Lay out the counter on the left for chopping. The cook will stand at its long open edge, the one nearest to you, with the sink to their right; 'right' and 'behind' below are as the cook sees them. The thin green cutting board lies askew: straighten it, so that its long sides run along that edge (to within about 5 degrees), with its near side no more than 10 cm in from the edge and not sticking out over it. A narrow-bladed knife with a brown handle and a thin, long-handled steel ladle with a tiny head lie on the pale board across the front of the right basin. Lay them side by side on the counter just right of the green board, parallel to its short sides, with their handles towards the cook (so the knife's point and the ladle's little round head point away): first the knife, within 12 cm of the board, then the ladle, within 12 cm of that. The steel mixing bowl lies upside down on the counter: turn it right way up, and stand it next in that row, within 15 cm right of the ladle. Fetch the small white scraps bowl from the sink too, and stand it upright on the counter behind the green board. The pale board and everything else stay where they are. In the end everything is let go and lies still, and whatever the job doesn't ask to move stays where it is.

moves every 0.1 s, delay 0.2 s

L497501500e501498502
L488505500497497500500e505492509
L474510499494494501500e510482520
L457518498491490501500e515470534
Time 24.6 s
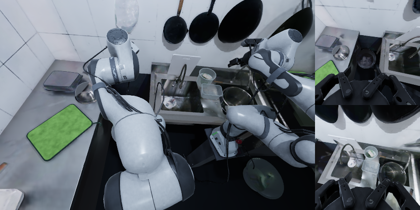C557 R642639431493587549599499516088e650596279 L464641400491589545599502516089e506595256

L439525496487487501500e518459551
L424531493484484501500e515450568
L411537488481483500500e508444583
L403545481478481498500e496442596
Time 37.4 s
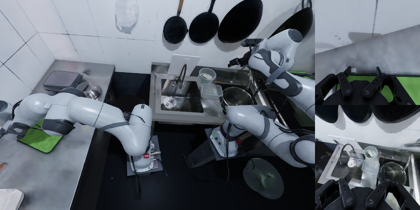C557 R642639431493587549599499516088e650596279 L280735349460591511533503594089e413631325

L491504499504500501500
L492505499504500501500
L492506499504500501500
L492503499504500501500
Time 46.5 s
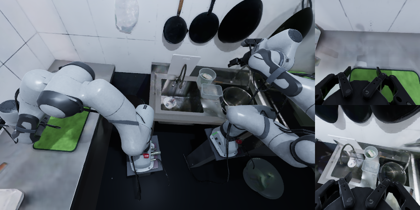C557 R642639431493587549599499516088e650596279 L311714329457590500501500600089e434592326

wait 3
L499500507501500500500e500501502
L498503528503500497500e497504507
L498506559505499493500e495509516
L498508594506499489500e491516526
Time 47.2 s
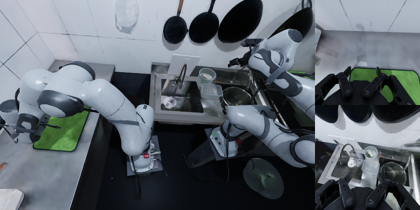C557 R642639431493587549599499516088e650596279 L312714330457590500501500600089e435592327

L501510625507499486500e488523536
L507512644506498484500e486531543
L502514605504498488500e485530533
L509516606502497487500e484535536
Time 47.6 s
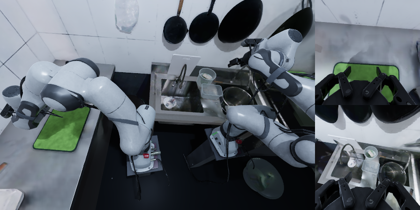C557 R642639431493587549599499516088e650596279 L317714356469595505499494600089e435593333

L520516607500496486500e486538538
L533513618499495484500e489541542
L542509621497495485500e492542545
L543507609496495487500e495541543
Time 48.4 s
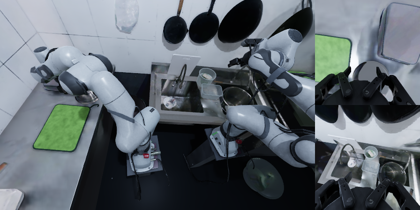C557 R642639431493587549599499516088e650596279 L344715421498600499490500600089e436604356

L487510506
L489509505
L491508507
L492508508
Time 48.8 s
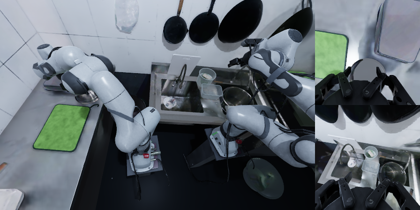C557 R642639431493587549599499516088e650596279 L345715424500600498489502599089e436607359

L493508508
L493508508
L493508508
L493508508
L493508508
L493508508
L495506507
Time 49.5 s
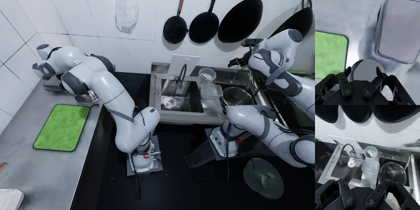C557 R642639431493587549599499516088e650596279 L344716424500600498488502599089e436608359

L498503506
L499500504
L501498504
L501498503
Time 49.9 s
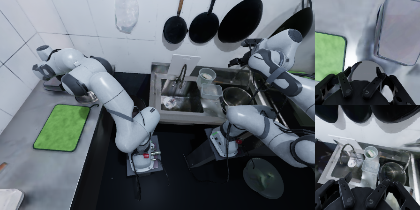C557 R642639431493587549599499516088e650596279 L342718425500600499488501599089e434610359

L501498503
L502499503
L502499503
L502499503
L502499503
L502499503
L501499502
hold
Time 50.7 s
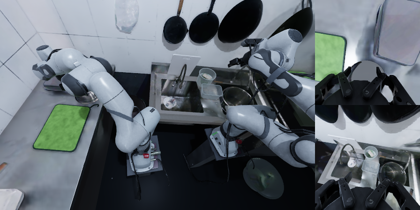C557 R642639431493587549599499516088e650596279 L342718426500600499488501599089e434611359

hold
hold
hold
hold
hold
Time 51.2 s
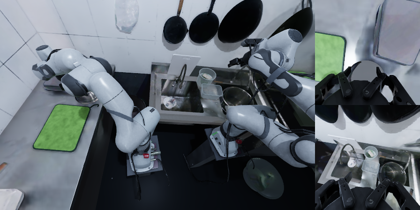C557 R642639431493587549599499516088e650596279 L342717426500600499488501599089e434611359

L501515500500498500500
L500530499500497500500
L499539498500496500500
L499546499501496501500
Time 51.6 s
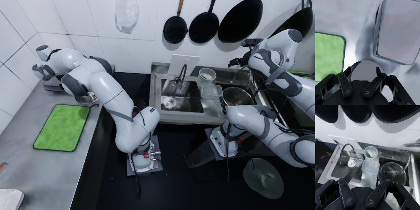C557 R642639431493587549599499516088e650596279 L343718426501600500489500599089e434611359

L499547501501496502500
L511534504501497503500
L522519507501497503500
L533506508501497503500
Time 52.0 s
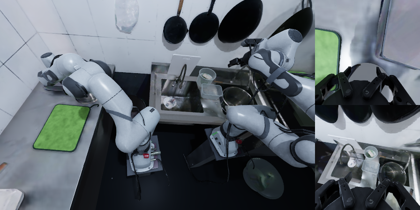C557 R642639431493587549599499516088e650596279 L344731425503600499488501599089e432616361

L540498507500498503500
L545494504500498502500
L548492501499498502500
L548492499499497502500
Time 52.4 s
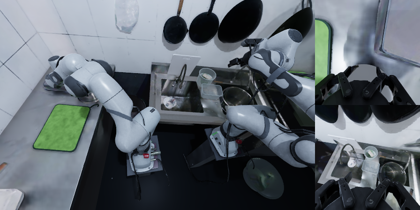C557 R642639431493587549599499516088e650596279 L351736429502600500487500599089e433615362

L548492497499497503500
L548493497500498503500
L548493496500498503500
L535493494500498503500
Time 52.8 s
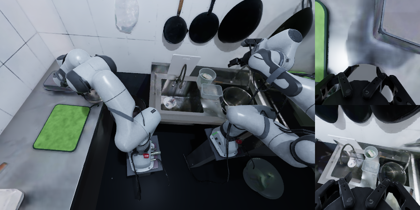C557 R642639431493587549599499516088e650596279 L363736431503600500487500599089e438609363

L523493492500498503500
L509470490497503507500
L501448489495508512500
L502435489492514516500
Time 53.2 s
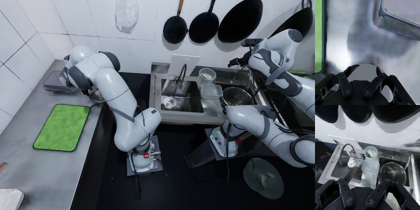C557 R642639431493587549599499516088e650596279 L372735433502600500487500599089e443603363

L508430489490517518500
L512449487492512514500
L512470485494506509500
L509488483496501505500
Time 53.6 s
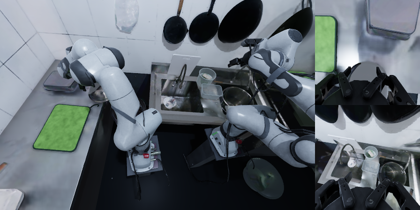C557 R642639431493587549599499516088e650596279 L371720434489599496501504600089e449596361

L504498481497499503500
L502500483498499503500
L502498487498499503500
L502496490498499503500
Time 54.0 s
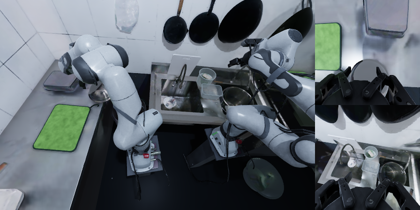C557 R642639431493587549599499516088e650596279 L373715433486599494505507600089e453592360

L501495491499499504500
L501495491499499504500
L501495491499499504500
L501495491499499503500
L501495491499499503500
L502496493499499503500
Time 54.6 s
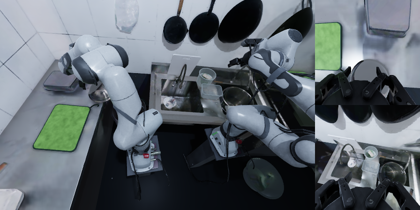C557 R642639431493587549599499516088e650596279 L373716432486599493505508600089e453592360

L502496494499499503500
L502497494499499503500
L502497494
L502497494
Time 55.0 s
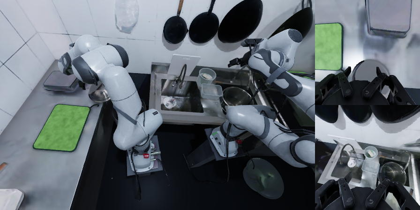C557 R642639431493587549599499516088e650596279 L373715431485599493505508600089e453592360

L502496494
L502496495
L502496496
L501497497
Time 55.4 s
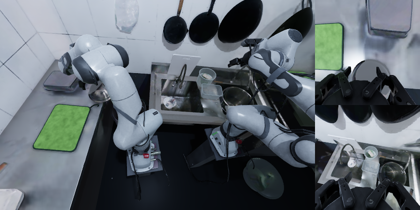C557 R642639431493587549599499516088e650596279 L373715431485599492504509600089e454591360

L501498497
L501498497
L501498497
L501498497
L500498497
L500498498
L500498499
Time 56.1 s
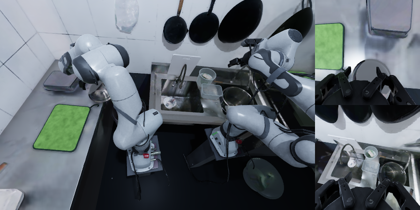C557 R642639431493587549599499516088e650596279 L373715431485598492504509600089e454591360

L500499499
L507491499498506506500
L514483499495512511500
L524479500493517515500
L532479500492519516500
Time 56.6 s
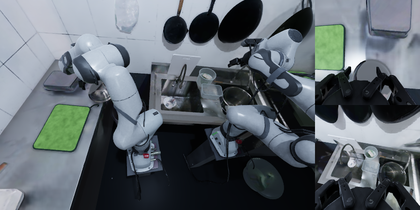C557 R642639431493587549599499516088e650596279 L373714430481598491507511599089e456590360

L536482499492520516500
L536485496492520516500
L534488494492520516500
L533489494492519516500
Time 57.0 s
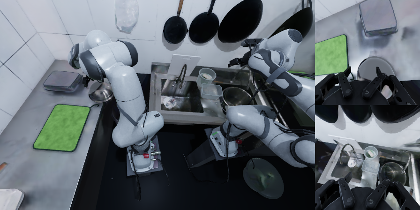C557 R642639431493587549599499516088e650596279 L381709432463592487523523594089e464585359

L533490493493519515500
L532491493493520515500
L531493490493520515500
L530494488492520515500
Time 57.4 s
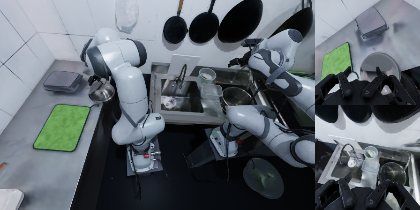C557 R642639431493587549599499516088e650596279 L390706431445582487537538585089e472580356

L529496486492519515500
L528497484491519515500
L526497481491519516500
L525498480491519517500
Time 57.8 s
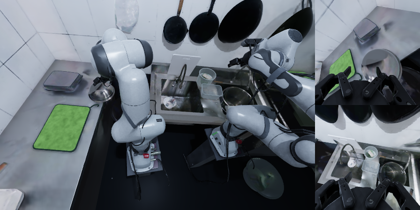C557 R642639431493587549599499516088e650596279 L399706429430572495547551572089e478577354

L524499478491518517500
L524500478491518517500
L524500479491519517500
L524501480491519517500
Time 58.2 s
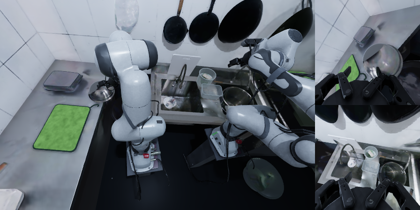C557 R642639431493587549599499516088e650596279 L407707424419559504551566556089e482576352

L523502483491520517500
L521504485492520517500
L518507488492520518500
L515512490492520518500
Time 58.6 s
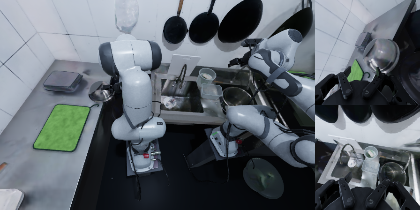C557 R642639431493587549599499516088e650596279 L414709418413546516548579538089e485576352

L512519494491520518500
L510525497491520517500
L506530501490520517500
L504534503490520518500
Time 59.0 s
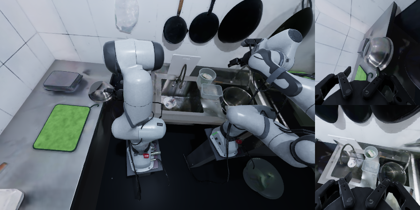C557 R642639431493587549599499516088e650596279 L418712414411533531540589521089e487578356

L501536505491519517500
L500535506492517515500
L500532506493514513500
L499524507496509509500
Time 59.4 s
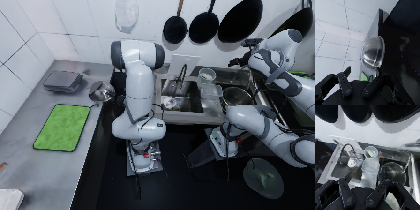C557 R642639431493587549599499516088e650596279 L419719414414522546527596506089e489586368

L498520508497508508500
L497516509497507507500
L496515508497507507500
L496514506497507506500
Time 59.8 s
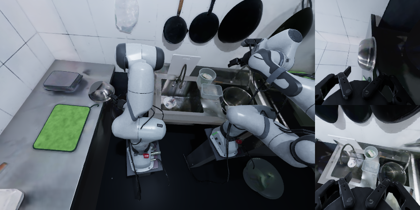C557 R642639431493587549599499516088e650596279 L420725414418517554519598498089e490595377

L496514505497507506500
L497515505497506506500
L497513504498505506500
L498511505499504505500
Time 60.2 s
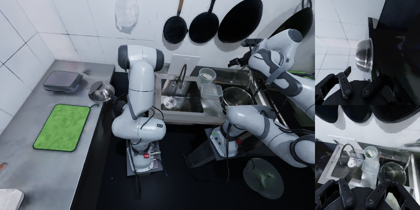C557 R642639431493587549599499516088e650596279 L420728415420515559514599494089e490599381

L498508504499503504500
L498506504500502502500
L497504504
L497503504
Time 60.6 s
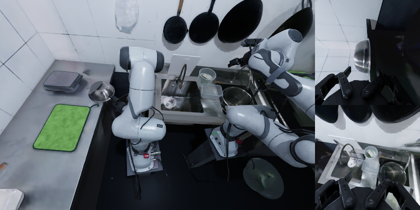C557 R642639431493587549599499516088e650596279 L420730415422513561511599492089e491603384

L497503503
L498503503
L498503503
L498503503
L498503503
L498503503
L498503502
L498503502
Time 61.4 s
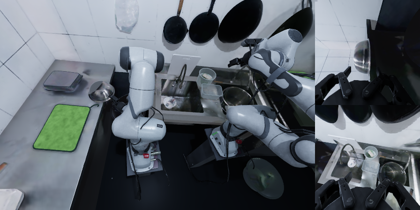C557 R642639431493587549599499516088e650596279 L419730415422513561511599493089e491603384

L499502501
hold
hold
hold
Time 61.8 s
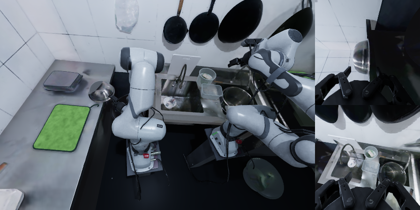C557 R642639431493587549599499516088e650596279 L419731416422512562510599492089e491605385

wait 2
L496499506501500502500
L491499512503500504500
L487499517504500506500
L484501518504499506500
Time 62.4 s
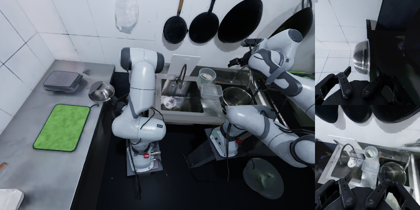C557 R642639431493587549599499516088e650596279 L419731417422511562509599493089e491606385

L483501516505499507500
L483500513506499509500
L483497509506498509500
L484496506506497508500
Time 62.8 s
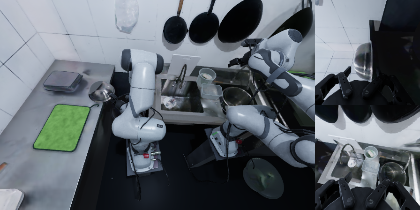C557 R642639431493587549599499516088e650596279 L415729423423503564503600498089e491610388

L484495504506496507500
L484492504505496506500
L487494501504496504500
L490496498503496503500
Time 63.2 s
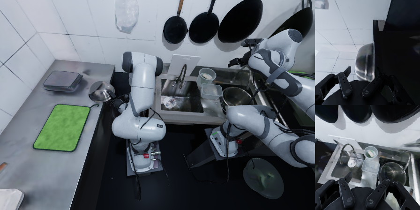C557 R642639431493587549599499516088e650596279 L412728426424494565495600504089e491615390

L492487496503496503500
L493477495503496503500
L493468495504496504500
L494461495505496505500
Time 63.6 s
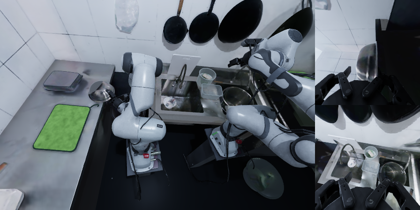C557 R642639431493587549599499516088e650596279 L410726428424490565492599506089e491616391

L495455495505496506500
L495452495505496506500
L494452496505496506490
L493452497506496506490
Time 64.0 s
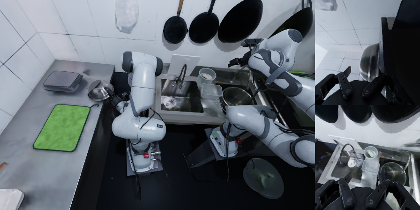C557 R642639431493587549599499516088e650596279 L408718429425483564487598511089e491614390

L490454499506496507480
L488455501506495507489
L484459504506495508476
L482461507505496508485
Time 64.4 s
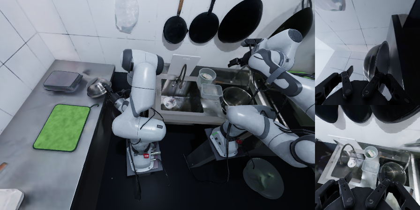C557 R642639431493587549599499516088e650596279 L407707430426475563481597516077e492610388

L479465510505496508470
L478467513504496507480
L484477510503497505487
L490485506501497503500
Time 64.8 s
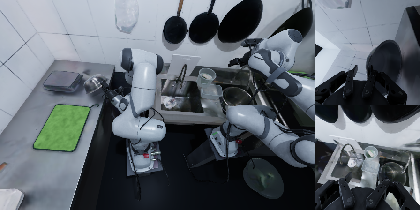C557 R642639431493587549599499516088e650596279 L401696433428465560474594523044e491608387

L495492502499497502464
L497495499499497501464
L497496498499497501464
L497496498499497501472
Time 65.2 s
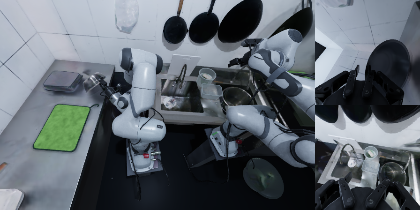C557 R642639431493587549599499516088e650596279 L399693436429461559471592526033e490608387

L497496498499497501482
L497496498499497501489
L497496498499497501490
L497496498499497501490
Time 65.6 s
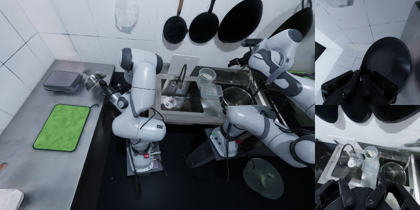C557 R642639431493587549599499516088e650596279 L399693436429461559471592526011e490608387

L497496498
L497496498
L497496498
L497496498
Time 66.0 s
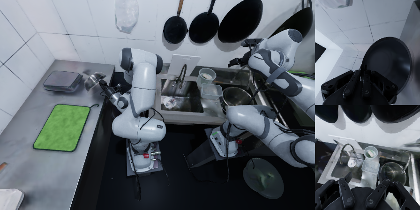C557 R642639431493587549599499516088e650596279 L399693436429461559470592524011e490608387

L497496498
L498496498
L499497499
hold
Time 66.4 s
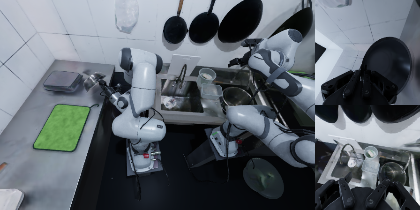C557 R642639431493587549599499516088e650596279 L398692435428461558469592524011e490608387

hold
hold
L501502499
hold
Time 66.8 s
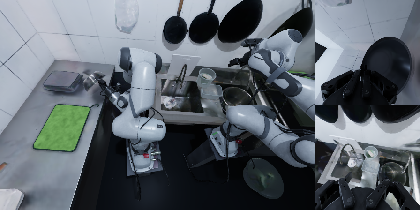C557 R642639431493587549599499516088e650596279 L398691435428461557469592524011e489606386

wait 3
L496485503503497492490
L491470507507494485490
L487463510510492479490
L484459509511490475490
L483463506511489473490
L483470504511489473490
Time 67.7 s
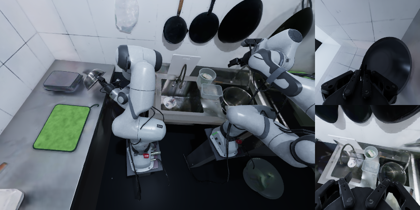C557 R642639431493587549599499516088e650596279 L395686439422467552479594528011e488599380

L485478504511489473490
L485484506511489473490
L486490508511489474490
L486493510511490474490
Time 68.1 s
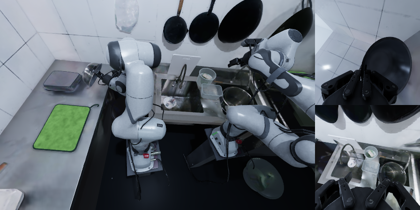C557 R642639431493587549599499516088e650596279 L390676441410483540500593538011e485584365

L486498511511490474490
L486501512512490474490
L486504512512490474490
L487507513512491474490
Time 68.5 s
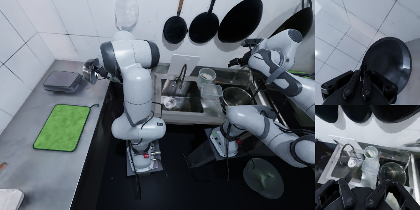C557 R642639431493587549599499516088e650596279 L385673443405503530518585549011e483578356

L488510514511491474490
L488512514511491474490
L489514515512491474490
L489515517512491474490
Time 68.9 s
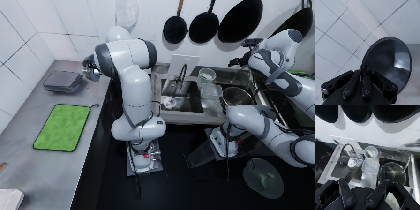C557 R642639431493587549599499516088e650596279 L381673445405524521532573561011e480576353

L490518517512491474490
L490520518512491475490
L490524520512491475490
L490528521512491475490
